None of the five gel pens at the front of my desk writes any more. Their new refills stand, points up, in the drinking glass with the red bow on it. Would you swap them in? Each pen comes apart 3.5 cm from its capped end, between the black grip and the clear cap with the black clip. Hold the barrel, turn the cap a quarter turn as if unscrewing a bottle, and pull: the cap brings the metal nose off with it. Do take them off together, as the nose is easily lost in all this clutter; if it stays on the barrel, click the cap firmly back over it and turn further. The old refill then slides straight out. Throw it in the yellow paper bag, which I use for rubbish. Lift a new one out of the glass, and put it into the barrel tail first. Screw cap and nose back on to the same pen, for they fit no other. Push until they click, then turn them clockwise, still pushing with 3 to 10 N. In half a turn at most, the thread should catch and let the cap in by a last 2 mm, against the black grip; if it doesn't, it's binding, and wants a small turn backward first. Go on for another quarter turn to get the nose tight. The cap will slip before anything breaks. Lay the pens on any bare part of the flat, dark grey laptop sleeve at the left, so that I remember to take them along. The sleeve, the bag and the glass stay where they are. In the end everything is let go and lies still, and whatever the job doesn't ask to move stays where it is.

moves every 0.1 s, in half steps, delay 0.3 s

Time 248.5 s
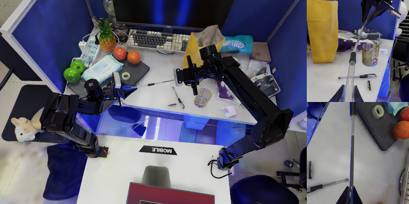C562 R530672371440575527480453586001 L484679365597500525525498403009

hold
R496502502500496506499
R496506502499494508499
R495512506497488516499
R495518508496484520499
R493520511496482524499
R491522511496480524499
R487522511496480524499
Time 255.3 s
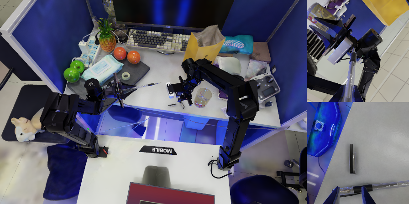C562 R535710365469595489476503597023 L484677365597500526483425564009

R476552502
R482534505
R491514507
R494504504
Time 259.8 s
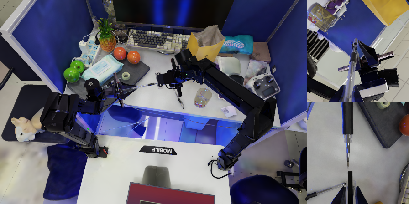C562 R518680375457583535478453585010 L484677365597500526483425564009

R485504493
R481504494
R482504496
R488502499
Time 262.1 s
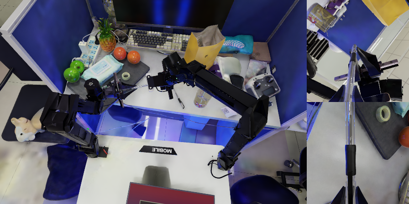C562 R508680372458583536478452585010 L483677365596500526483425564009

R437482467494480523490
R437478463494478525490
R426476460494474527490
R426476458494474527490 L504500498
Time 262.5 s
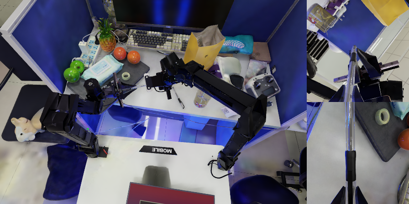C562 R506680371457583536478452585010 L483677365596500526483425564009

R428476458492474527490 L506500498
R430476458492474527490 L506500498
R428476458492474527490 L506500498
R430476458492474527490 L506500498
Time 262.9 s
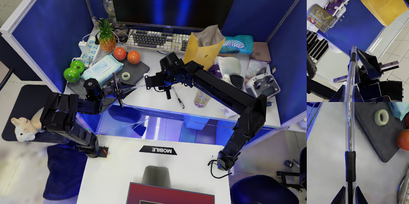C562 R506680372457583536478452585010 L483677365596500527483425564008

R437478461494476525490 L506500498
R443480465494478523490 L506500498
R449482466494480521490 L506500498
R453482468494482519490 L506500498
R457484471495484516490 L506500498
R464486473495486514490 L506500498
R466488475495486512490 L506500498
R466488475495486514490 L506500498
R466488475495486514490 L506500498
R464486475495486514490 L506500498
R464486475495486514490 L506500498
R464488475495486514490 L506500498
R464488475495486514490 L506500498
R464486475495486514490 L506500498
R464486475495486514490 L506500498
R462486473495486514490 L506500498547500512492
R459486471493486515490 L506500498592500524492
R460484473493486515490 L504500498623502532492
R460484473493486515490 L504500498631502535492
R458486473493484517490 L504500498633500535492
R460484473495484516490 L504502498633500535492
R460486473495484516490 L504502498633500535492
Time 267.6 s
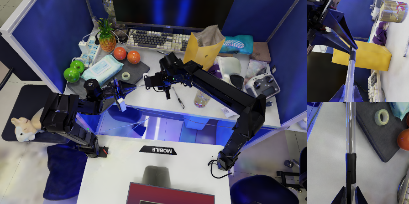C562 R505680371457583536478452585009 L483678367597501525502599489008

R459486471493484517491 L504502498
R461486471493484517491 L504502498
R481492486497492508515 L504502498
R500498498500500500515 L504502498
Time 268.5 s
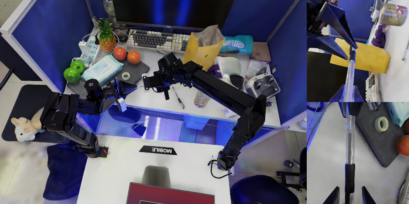C562 R504678370454582535478451585023 L483678366597500524505597477008

R552532496487544489500 L498498502381498470492
R546538496485548489500 L498498502381498470492
R542536495485548489500 L498500502381498470492
R542538495487550489500 L484506503418492483492
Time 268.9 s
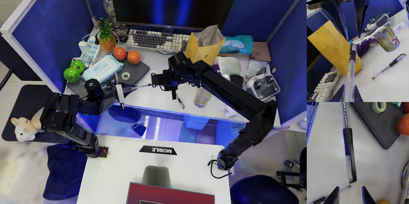C562 R515678370463584539493455589023 L484679366597500524521550416008

R544542494485550487500 L471512508458488497492
R544542494485550487500 L449524512479480512492
R544540494487550489500 L433532516484474519492
R542534495489550489500 L427536518484472523492
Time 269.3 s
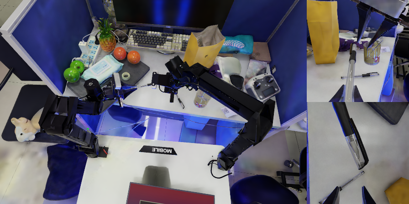C562 R519683368477589540516463591023 L482680365596502527527499404008

R542534495487548489500 L425540516484472523492
R536526495491534489500 L452530508489482517492
R536522495491534489500 L452528506489482517492
R538524497491538489500 L441526511490478519492
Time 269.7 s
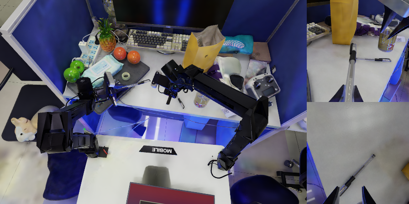C562 R523690367491592537540469587023 L468685369589517543544494410008

R534522497493530489500 L453520510491482515492
R538522495493532489500 L452524508489482515492
R538524495491538489500 L441524511490478519492
R536522495491530489500 L452520508491482515492
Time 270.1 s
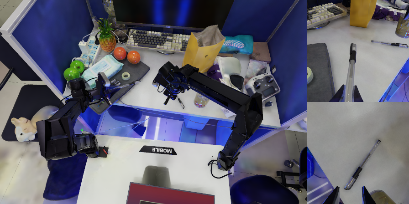C562 R525693366499594533553472580023 L460689370581528551554494416008

R538522495491532489500 L454520508491484515492
R538518497493534489500 L451518510491484515492
R538520497493532487500 L453518510491484515492
R540522495491534487500 L462518505493486513492
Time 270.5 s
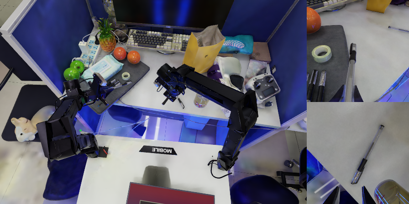C562 R528697365507596527567475570023 L451693372571540558565495424008

R540524495491536487500 L466514505495488510492
R538520495493530489500 L474510504495490506492
R536516493493526489500 L488504501496494502492
R534512495493526489500 L496500500
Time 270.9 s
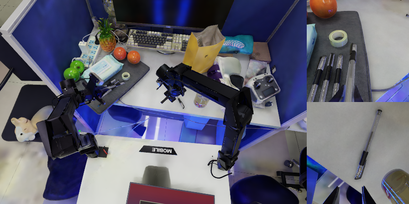C562 R531701364515597520579477557023 L443697374561549563572498431008

R534514493491524489500
R531514491493522489500
R528508494495516490500
R528508494495516490500
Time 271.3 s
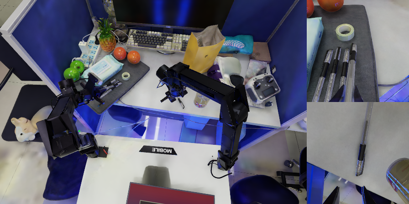C562 R533703364519597515585477547023 L441698374559551563574498433008

R528510494493516491500
R530512494493516491500
R526506496495510490500
R524500496497506492500
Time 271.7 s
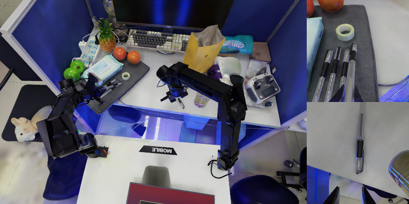C562 R534705363522597510589476538023 L441698374559551563574498433008

R522500496497502492500
R522500496497502492500
R522500496497502492500
R522500496497502492500
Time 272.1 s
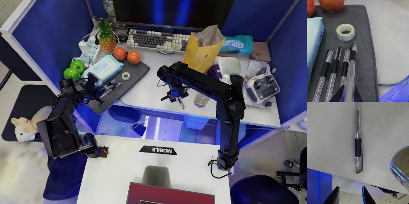C562 R535706363522597508591477535023 L441697374559551563574498433008

R518500497497500492500
R512500499
R506500500
hold
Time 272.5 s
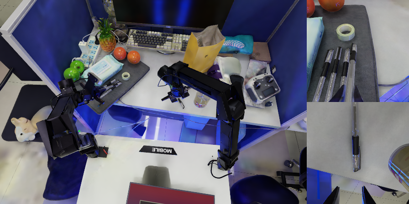C562 R537706363524597506591475534023 L441697374559551563574498433008

hold
hold
hold
R502506502
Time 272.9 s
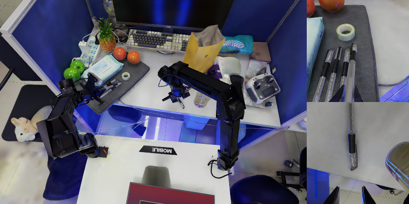C562 R538706363526596506590474535023 L441697374559550563574498433008

R502510502
R504516502
R504516502500500502500
R504518502
R502516502
R500516502
R500516502
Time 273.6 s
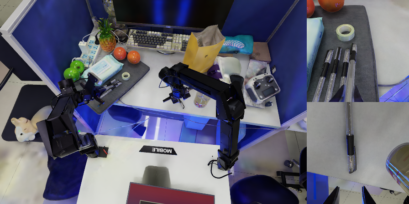C562 R539709363526596506590474534023 L441697374559550563574498433008

R500514500
R500514500500500504500
R500514500
R500516502
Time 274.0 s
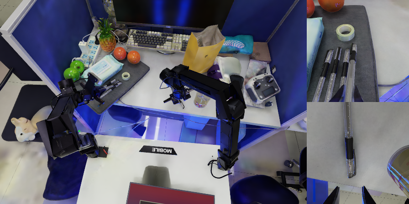C562 R540711363526596506590474534023 L441697374559550563574498433008

R498514502
R498516500
R498516500
R500518500
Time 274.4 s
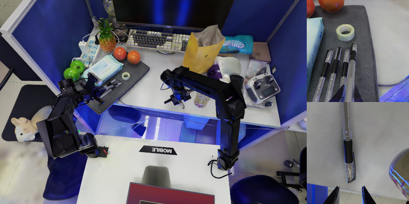C562 R540714363525597506590474534023 L441697374559550563574498433008

R500518500
R500518500
R498518500
R498518500
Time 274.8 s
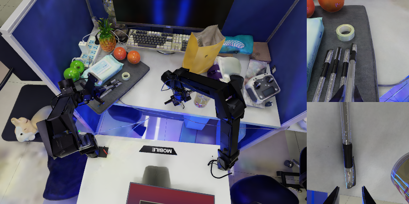C562 R541717364525597506590474534023 L441697374559550563574498433008

R498518500
R500518500
R500518500
R500518500
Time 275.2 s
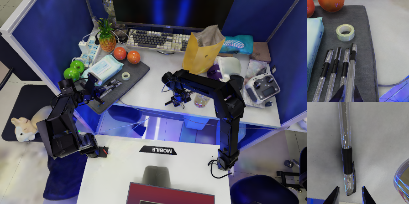C562 R542720364525597506590474534023 L441697374559550563574498433008

R500518500
R500518500
R498516500
R500500500500500500500
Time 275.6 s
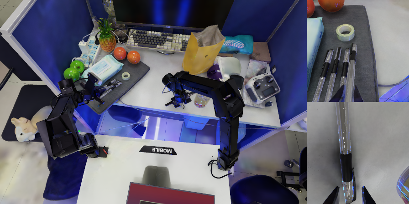C562 R543723364525597506590474534023 L441697374559550563574498433008

hold
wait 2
R498502498498500502490 L500516500
R496506496498500504490 L500534500
R494506497498500504494 L493552493
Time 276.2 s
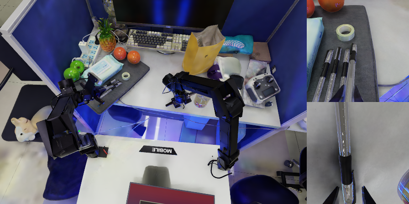C562 R543723364525597506590474534023 L441697374559550563574498433008

R494504499 L487558485
R494504499498500502485 L487556485
R494504497498500502485 L485566485
R494504497498500502486 L487568485495498506492
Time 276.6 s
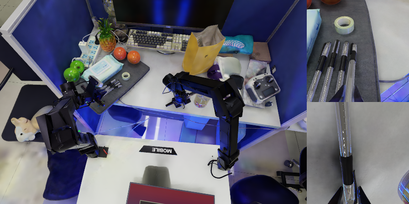C562 R543723364525597506590474534015 L440704373560548564574497432008

R496504498498500504486 L485566487493496509492
R490480499498496502486 L487548491493496509492
R484456497500492502490 L489530493493494509492
R480434502504478498490 L492522495493494509514
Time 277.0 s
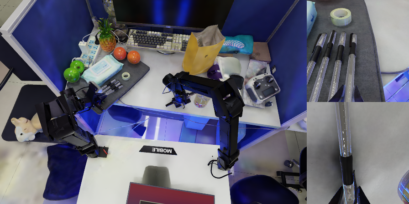C562 R543723364525597506590474534014 L440712372563546563572497431009

R478424506508466495490 L492520495493494507509
R483432511510458495490 L494516495494496504507
R487442513509456493490 L498510496
R489448515509454493490 L498482494
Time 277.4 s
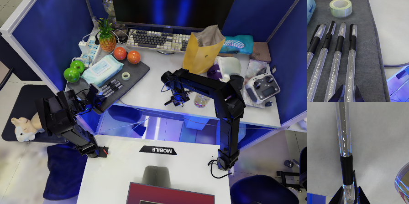C562 R539716364523597508588476541014 L439714371561548564573498432014

R487450515511454493490 L495454492
R489456515511460493490 L513434491504508496506
R489462517512466495490 L533434487505514490506
R489464517510470495490 L547432484507518483500
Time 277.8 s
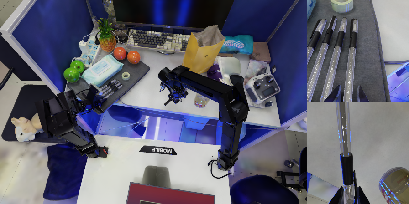C562 R536707366521596518573472562014 L438713371559550564574498433017

R489462517510468495490 L561440487508522479500
R487460515510466497490 L571450490510526477500
R489462513510470497490 L566460493510524479500
R487462515512470497490 L564460495512522479500
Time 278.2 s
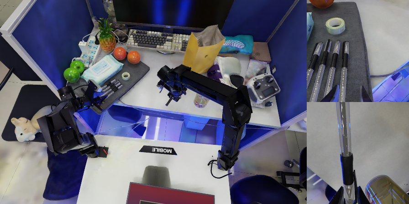C562 R534702367519595525558468575014 L443702369566545561569498428023

R487462515512468497490 L568458494514524479500
R487464515510470497490 L562458495512522479500
R489464515510470497490 L562458495512522479500
R487462515510468497490 L568456494514524479500
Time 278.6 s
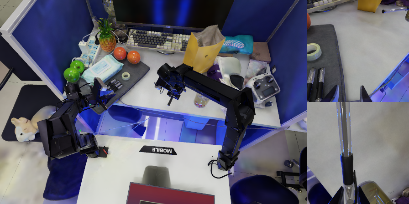C562 R532698369514594532542465584014 L455695368578533552557494418023

R487462513510472499490 L562458495512522481500
R485462513510470499490 L560456495512522481500
R483462513510468497490 L564456495512524479500
R483462511510470499490 L560460493514522481500
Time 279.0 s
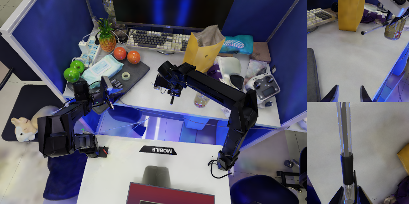C562 R530693371510592537525462589014 L467689366588520542544494410023

R481458512510466499490 L550462494515518483500
R479456514510462499490 L546464494513516485500
R483464511508472499490 L530474498507510489500
R481466510508474499490 L512484501506504496500
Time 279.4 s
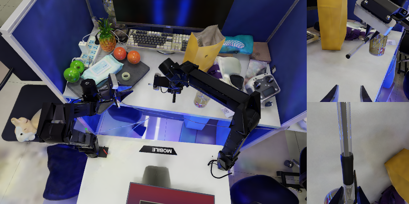C562 R528689373504591541508458591014 L479683366595507531531496405023

R479466508508474499490 L502492504
R477466508508474499490 L500494504
R484474505508484501490 L500496502
R484480503506490501490 L500496502
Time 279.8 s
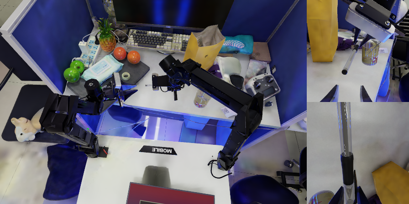C562 R525684374497590544491456589014 L484680365597500525525497403023

R482482501504492502490 L500496502
R480482500504494502490
R482488498504494500490
R484490497502494500490
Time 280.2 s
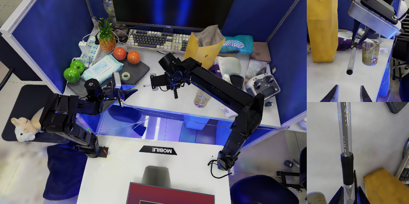C562 R522682375493589545482454587014 L484679365597500525525497403023

R484488501504494500490
R490488501
R494490500
R498490502
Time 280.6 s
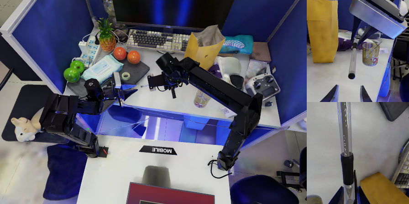C562 R519680375491588546478453586014 L484679365597500525525498403023

R498490502
R498490502
R498490502
R500494502
R500496502
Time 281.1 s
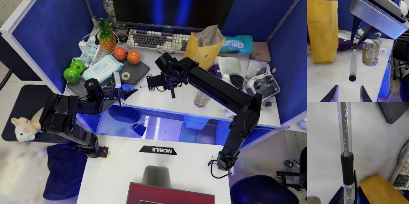C562 R518680374490588546478453585014 L484679365597500525525498403023

R500496502
hold
hold
hold
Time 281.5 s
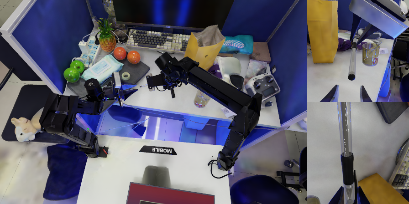C562 R518680375490588547478452585014 L484679365597500525525498403023

R481500494
R461504489500502500490
R447506484
R449510484
R471506490
R492506497
R504504500 L500500500500500500477
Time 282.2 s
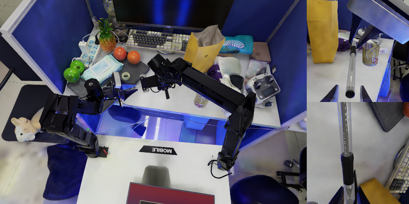C562 R509679372490587547477452584014 L484679365597500525525498403023

R504504502 L500500500500500500477
R502504502 L500500500500498500489
R502504502 L498500502500500500492
R502506500 L498502500500500500492
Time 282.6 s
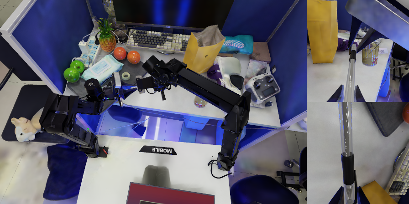C562 R507679372490587548477452585014 L484679365597500524524498403008

R502506498 L500502500500500500492
R502504498 L500500500455500488492
R502504498 L500500500408500476492
R502504498 L500500500379500468492
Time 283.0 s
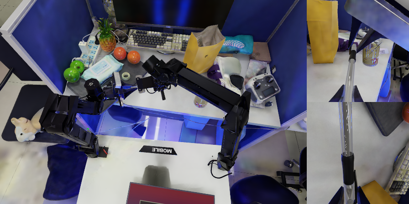C562 R507679372490587548478451585014 L484679365597500525525498403008

R502504498 L500500500371500467492
L498500500371500467492
L498500502369498467492
L498500502369498467492
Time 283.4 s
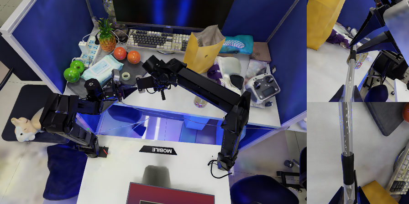C562 R507680372490588547478452585014 L484679364597500524521447418008

L498500504369498465492
L498500504367498465492
L498500504367498467492
L498500504369498467492
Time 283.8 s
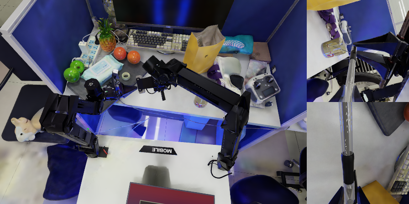C562 R508680372491588547478452585014 L484678364597500525502400490008

L498502504367498467492
L498502504412498477492
R498498502 L498502504457498490492
R521498508 L498502504486498497492
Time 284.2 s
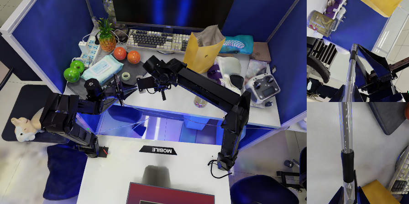C562 R508680372491588547478453585014 L484677364597500525486418556008

R543498514 L498504504494498499492
R568496518
R594494524501504494490 L498500504
R574494520
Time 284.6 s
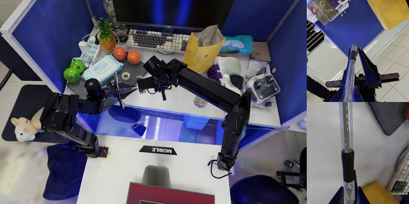C562 R508681372487588546478453585014 L484677364597500525480438576008

R548510496
R543530480
R544536476
R539540483496500502490 L500500498533500509492
